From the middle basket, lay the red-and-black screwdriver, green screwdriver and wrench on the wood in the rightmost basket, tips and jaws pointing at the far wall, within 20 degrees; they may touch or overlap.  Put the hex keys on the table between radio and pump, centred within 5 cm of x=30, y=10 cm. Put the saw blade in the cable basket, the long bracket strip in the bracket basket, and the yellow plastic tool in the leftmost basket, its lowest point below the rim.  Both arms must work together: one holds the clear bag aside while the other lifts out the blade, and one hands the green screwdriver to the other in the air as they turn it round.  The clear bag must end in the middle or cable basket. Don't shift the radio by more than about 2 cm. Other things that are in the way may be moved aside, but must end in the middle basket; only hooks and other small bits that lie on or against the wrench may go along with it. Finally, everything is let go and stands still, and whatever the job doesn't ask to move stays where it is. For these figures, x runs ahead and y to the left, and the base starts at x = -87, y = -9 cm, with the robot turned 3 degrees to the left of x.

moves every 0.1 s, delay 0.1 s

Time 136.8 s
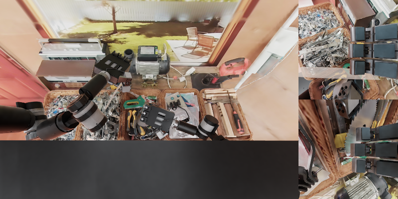C563 R502699320503588547553539425001e596640242 L465649342474593473466517592000e393635284 E500563

R500499500
R506496499
R511494499
R509496498
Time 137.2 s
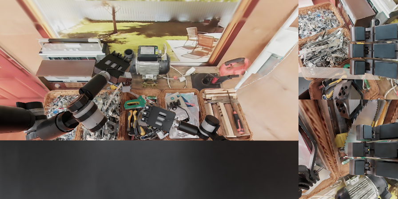C563 R503698320503588547553539424000e597640241 L465649342474593473466517592000e393635284 E500563

R510494498
R514489498
R515485498
R514483498
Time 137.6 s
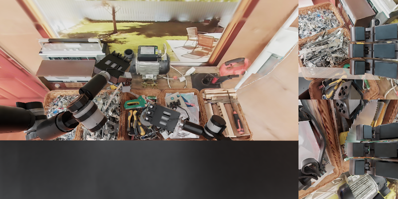C563 R508694319503588547553539424000e602639238 L465649342474593473466517592000e393635284 E500563

R513476499
R513468500
R508482500
R503497501
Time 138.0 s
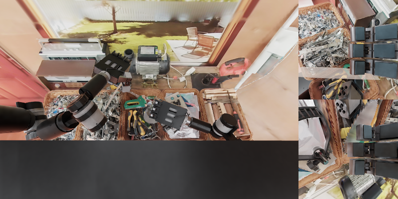C563 R513683319503588547553539424000e608638234 L465649342474593473466517592000e393635284 E500563

hold
hold
hold
hold
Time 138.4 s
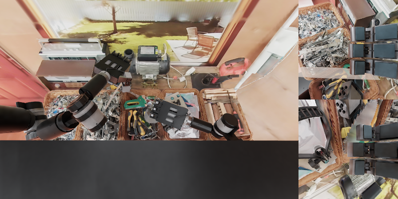C563 R514683319503588547553539424000e609638233 L465649342474593473466517592000e393635284 E500563

R506499505499502500500e500500499
R521496517499505500500e502499498
R542493531498509501500e504498498
R561490540497513501500e507497497
R573488542498515501500e508497496
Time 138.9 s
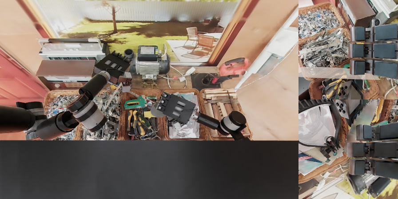C563 R526681328507590544545537418000e610638233 L465649342474593473466517592000e393635284 E500563

R576488537499514500500e508497497
R572488529498512500500e508497497
R560490522499510499500e507498498
R536494512500506499500e505498498
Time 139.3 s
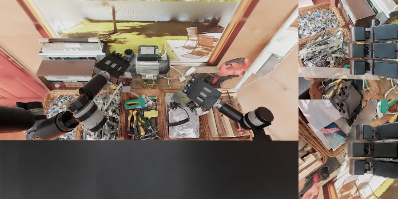C563 R557675343514591539527535410000e613637231 L465649342474593473466517592000e393635284 E500563

R514498504e502499499
R503500500
hold
hold
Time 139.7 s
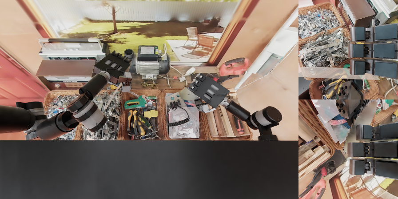C563 R564674345516591539524535409000e614636231 L465649342474593473466517592000e394635283 E500563

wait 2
R500503500 L502506498502500501500
R499505500 L504511495503498503500
R499506500 L504512494502497503500
R500507500 L505511494502498503500
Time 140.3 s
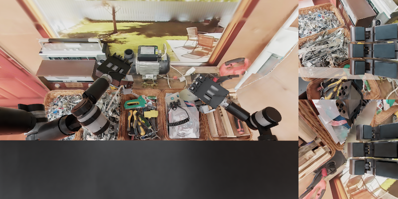C563 R564676344516591539524534409000e614636231 L466652341472593475464514592000e394636281 E500563

R499507500 L504512494503498503500
R499507500 L504512494503498503500
R500507501 L504512494503498503500
R500504501 L503507496502498502500
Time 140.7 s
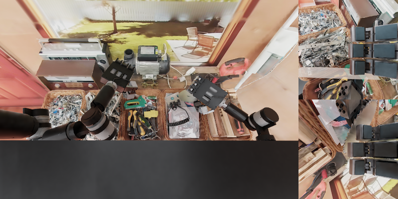C563 R563679344516591539524534409000e613637232 L468657339469592477460509591000e397637277 E500563

R500504500 L503508496502498502500
R500506500 L504511495502498502500
R499507500 L505512494502498503500
R499507500 L505512494503497503500
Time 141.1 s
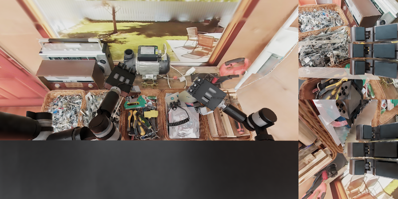C563 R563681345516591539524534409000e613637232 L469661337467592479457505590000e399637273 E500563

R499507500 L504512494503497503500
R499506500 L504512494503498504500
R500506500 L505511494503498503500
R500504500 L503507496
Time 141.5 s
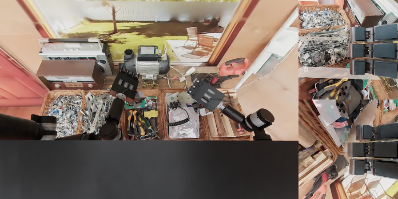C563 R563684345516591539524534409000e612637233 L471666335463591482453499588000e403638270 E500563

R499503500500500500514 L502508497501498502500
R500504500500500500509 L503511496502497503500
R500504500 L504512495503498503500
R500504500 L504512494503498503500
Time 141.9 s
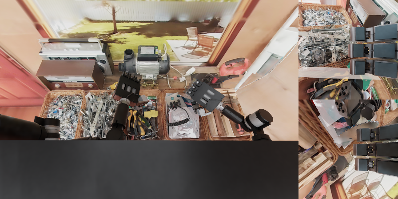C563 R563686344516591539524534409010e612637234 L473670333461590483451495587000e406638268 E500563

R499504500 L504512494503497504500
R499504500 L504511495503497503500
R500504500 L504511495503498503500
R500504500500500500510 L503512496502499502500
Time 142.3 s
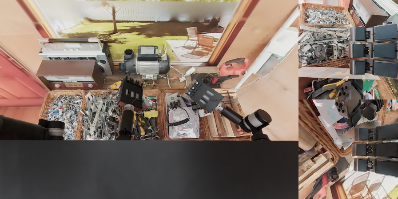C563 R563687344516591539524534409008e611637234 L474676331457589485448489584000e410637265 E500563

R500504500500500500510 L503513496
R500504500 L503513496
R500504500 L503513496500499501500
R499503500 L502513497
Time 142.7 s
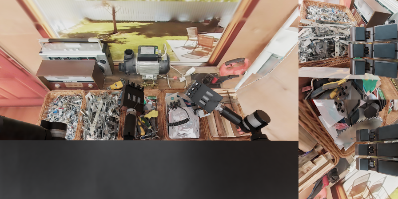C563 R563689344516591539524534409018e611638235 L475681329456589486447487584000e413637264 E500563

R499503500 L502513497501500501500
R500504500 L502513496
R500503500 L502507497
R500503501499500499519 L501507498
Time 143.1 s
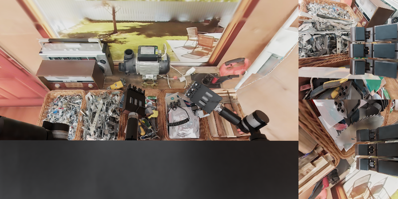C563 R563690344516591539524534409018e611638236 L476686328455588486446486583000e415636263 E500563

R500504501498500498519 L501512498
R500505500498501498505 L501514498
R500505500498501498500 L502513498
R499505500498500498500 L502514498
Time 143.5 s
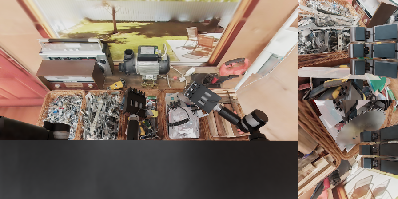C563 R563692345519591536524531408036e611638236 L477692327455588486446486583000e416636262 E500563

R499505500498500498500 L502513498
R500505500498501498500 L501513498
R500504500 L501509498
R501501494499500500514 L501503500500500500526
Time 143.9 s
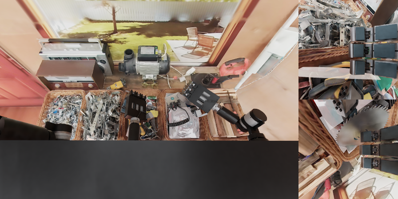C563 R563694345521592534524529407037e610638235 L477697325455588486447486583000e418635262 E500563

R503499488500500500514 L500500500500500500526
R504500486 L500500500500500500511
R503500486
R503499487
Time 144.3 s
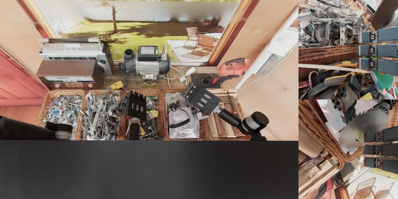C563 R564694341522591534524529407050e611637232 L478698325455588486447486583027e418635262 E500563

R502500490
R503479487 L502477499500500500508
R504458483 L503455497500500500508
R503473490 L502472498
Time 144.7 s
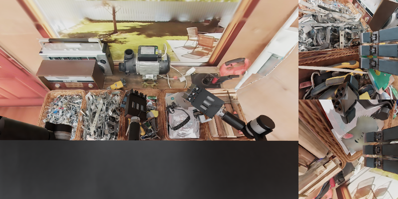C563 R565687335521592534524528407050e613635226 L478691325455588486447486584035e418635262 E500563

R502496496 L501494499
L500500500
hold
hold
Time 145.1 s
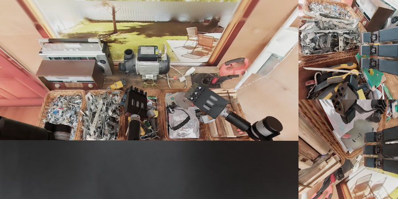C563 R565683333521592534524529407050e614633222 L479686325455588486447486583035e416636262 E500563

L504502497499507499500
L508503494498515498500
L508504493497518498500
L508503494497518498500
L509503494497518497500
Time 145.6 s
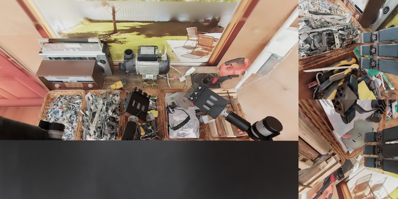C563 R565683333521592534524529407050e614633222 L482687323456589493465490593035e406638265 E500563

L509503493497518497500
L508504494497518497500
L508504494497518497500
L508503494498518498500
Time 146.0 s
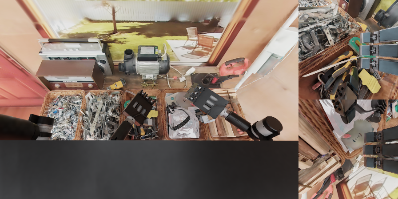C563 R565683333521592534524529407050e614633222 L486688320459591500491496599035e393638272 E500563

L508503495498518498500
L509503495497518498500
L508502495498517498500
L505501497499510498500
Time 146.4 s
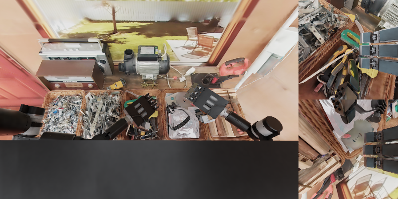C563 R565683333521592534524528407050e614633222 L490689317463593507517499598035e384635281 E500563

L504502498499509499500
L506502497498512499500
L505502497499511499500
L505501497499510498500
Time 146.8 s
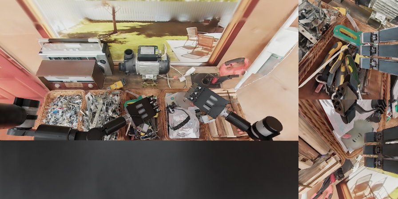C563 R565683333521592534524528407050e614633222 L493690315467594510533501594035e379632287 E500563

L505501497499510498500
L504501499499510499500
L503501499499508500500
L503501499500507499500
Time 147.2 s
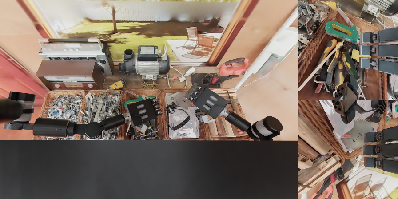C563 R565683333521592534524528407050e614633222 L495690313471595512546503589035e377629292 E500563

L504501498500507499500
L503501499500507500500
L503500500500506499500
L502501501501505500500
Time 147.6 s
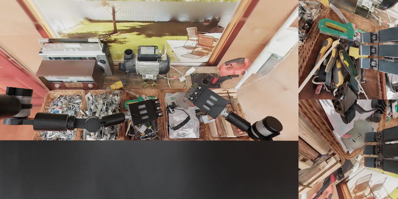C563 R565683333521592534524528407050e614633222 L496691312474596513554503584035e376626296 E500563

L501501500500505500500
L501500500500504499500
L501500502501503500500
L502500500500503500500
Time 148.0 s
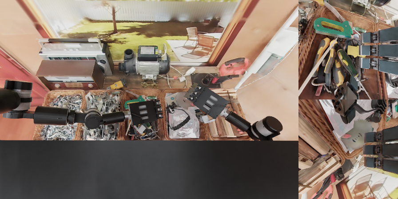C563 R565683333521592534524528407050e614633222 L497691312475596514560503580035e377623302 E500563

L502500500500504500500
L502500500500504499500
L502500500501504499500
L502500501501504500500
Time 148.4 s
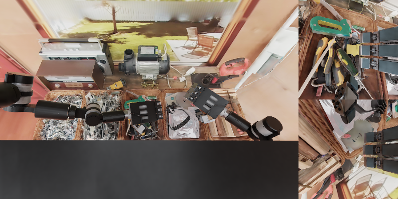C563 R565683333521592534524528407050e614633222 L497692311477596514564504577035e378619307 E500563

L503500500500504500500
L502500500500503499500
L502500500500503499500
L502500500500504500500
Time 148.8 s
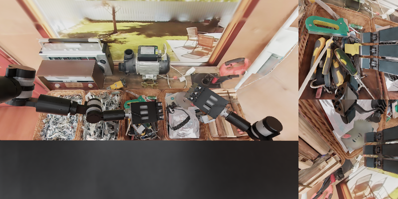C563 R565683333521592534524528407050e614633222 L498692311478596515568504574035e380615312 E500563

L502500501
hold
hold
hold
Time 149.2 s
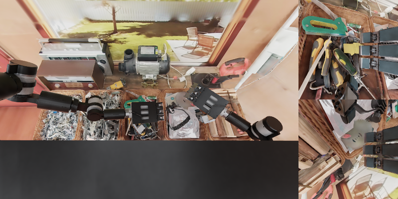C563 R565683333521592534524528407050e614633222 L499692311479596515570504572035e383613314 E500563

hold
L501506500500501500500
L502511501499502499500
L503511501
L503510502500502500500
L502509501e515492508
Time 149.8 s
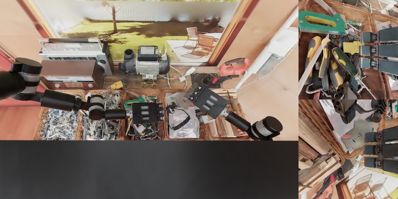C563 R565683333521592534524528407050e614633222 L499697311480597514571505570035e386612316 E500563

L502508502500502499500e516492508
L502507501
L502506501500501500500
L502506500499501500500
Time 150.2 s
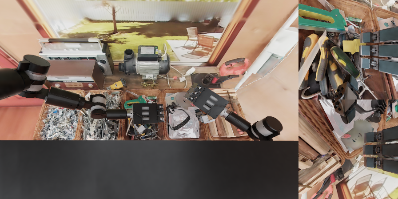C563 R565683333521592534524528407050e614633222 L500700311480597514573505569035e392609318 E500563

L501505500e512495504
L501505500e511495504
L501504501
L501503500
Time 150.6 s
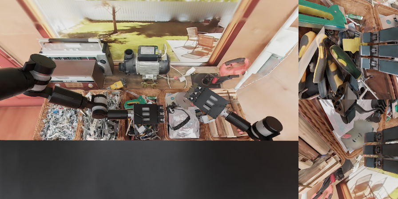C563 R565683333521592534524528407050e614633222 L500702311481597514573505568035e395609319 E500563

L500504500
L500504500
L500503500e509496503
L500503499e510495503
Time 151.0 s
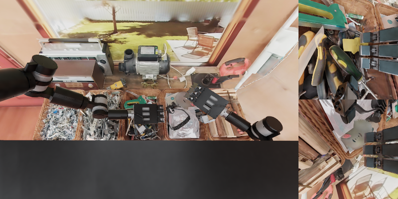C563 R565683333521592534524528407050e614633222 L500704311480597513573505568035e397609319 E500563

L500503499
L501502500
L500502500
L500502500
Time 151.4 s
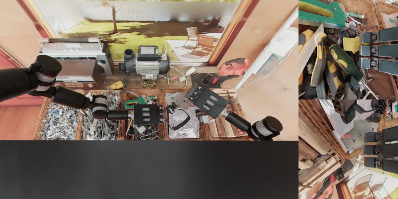C563 R565683333521592534524528407050e614633222 L500705312481597514573505568035e399608319 E500563

L500503500
L500503500e508497502
L500502500e509496502
L501501500
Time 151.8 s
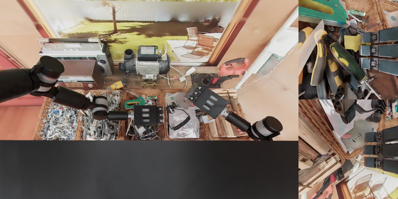C563 R565683333521592534524528407050e614633222 L500706311480597513573506568035e401608319 E500563

L501502500
L500503500
L500502500
hold
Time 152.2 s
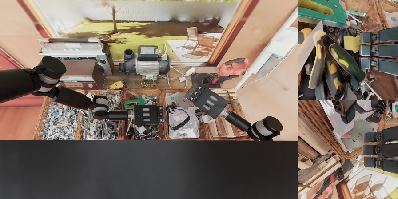C563 R565683333521592534524528407050e614633222 L500707312481597514573505568035e402608319 E500563

hold
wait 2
L500501500500501500486
L500501499500500500486
L500500500500500500492
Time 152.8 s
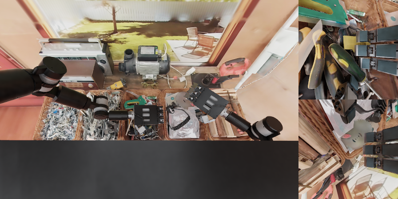C563 R565683333521592534524528407050e614633222 L501707312481597514573505568021e403608319 E500563

L499500500499500500489
hold
L500499500e505496503
L501493500e504492506
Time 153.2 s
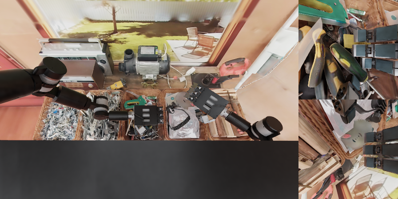C563 R565683333521592534524528407050e614633222 L500707311481597513573506568010e402607319 E500563

L502486500
L501471502
L500459504
L503453509
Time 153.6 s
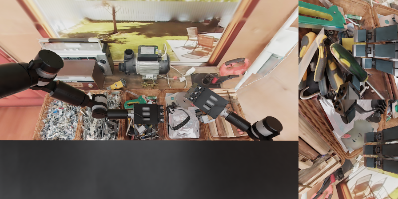C563 R565683333521592534524528407050e614633222 L501698311481597513574506567010e401602323 E500563

L505450512
L504471508
L501492503
hold
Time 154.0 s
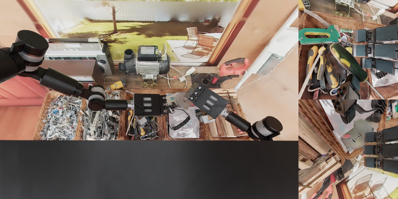C563 R565683333521592534524528407050e614633222 L503683315481597513573505568010e396592329 E500563

hold
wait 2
R502495494505496499500 L506494501494496498500
R505489488510492497500 L511487502487492496500
R506487485512491497500 L513485504485491495500
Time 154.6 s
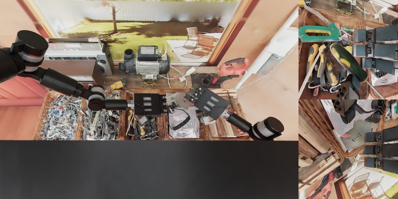C563 R566681332521589539528533410050e615632221 L503682314482598506571509570010e396592329 E500563

R507487486512491498500 L513486504486491495500
R506487485512491498500 L513485504486491495500
R506488485512491497500 L513485504485491495500
R506488485512491497500 L513486504486491495500e492512494
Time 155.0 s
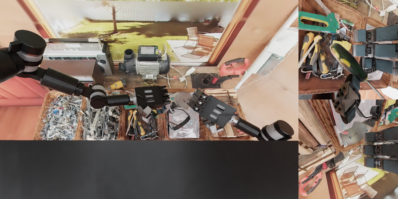C563 R569676326518579558541548422050e621630219 L509675315490598482562520576010e395593328 E500563

R507487486512491497500 L513486503486491495500e491515493
R505488486512491498500 L512486504485491495500
R504489486512491497500 L513485503485491495500
R501489487512491497500 L512486503485491495500
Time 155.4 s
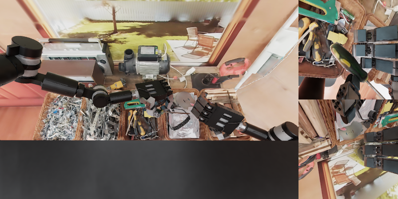C563 R571670320513566574553559439050e626628218 L515669317502592461553532578010e392599325 E500563

R500489488512491497500 L512486503484491494500e490527482
R497489488512491498500 L512487502485491494500e493525482
R495490489512492498500 L512488502485491495500
R489488488512491497500 L513486502484491495500
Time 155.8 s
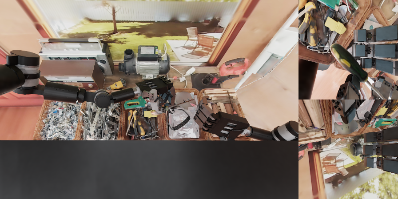C563 R571665315505550586562566458050e630627219 L520663318515580442546546576010e389608319 E500563

R484486486512491497500 L513485503484491495500e501520483
R484489489509493498500 L510489501489493496500e499521482
R487495494505496499500 L506492501493495497500
R488496496504497499500 L504495501494497498500
